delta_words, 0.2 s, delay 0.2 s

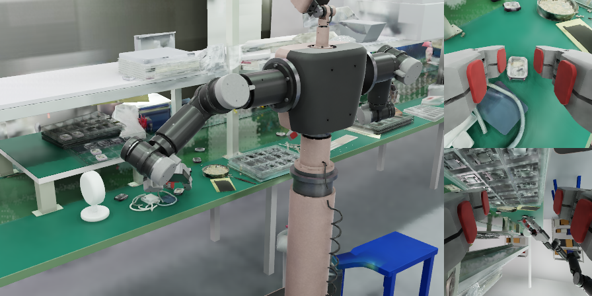R 328 742 2120, -74 59 -33, 42 0 -91, 105. L -164 829 1846, 14 60 79, 99 -1 -17, 50. Base. Camera 860, 0 34 94, 100 0 0

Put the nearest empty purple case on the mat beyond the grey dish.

R right 0 tipaway 0 close 1 L left 2 down 10 away 3 tipaway 0 open 1
